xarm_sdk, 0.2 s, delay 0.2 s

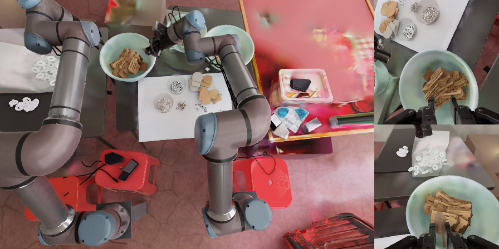R 765 96 224, 9 70 -71, 99 -14 -1, 16. L 759 307 295, 14 -36 -92, -40 83 -39, 25. Camera 108 -6 1108, 29 -6 -95, -8 -100 4
right.set_servo_cartesian([765.0, 95.8, 223.5, -179.5, -44.9, 81.9])
right.set_gripper_position(151)
left.set_servo_cartesian([759.4, 307.0, 294.8, -157.1, -1.7, -154.7])
left.set_gripper_position(241)

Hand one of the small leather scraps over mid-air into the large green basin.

right.set_servo_cartesian([764.9, 95.3, 222.5, -179.5, -44.8, 81.9])
right.set_gripper_position(49)
left.set_servo_cartesian([772.2, 151.4, 261.2, -136.2, -0.6, -186.7])
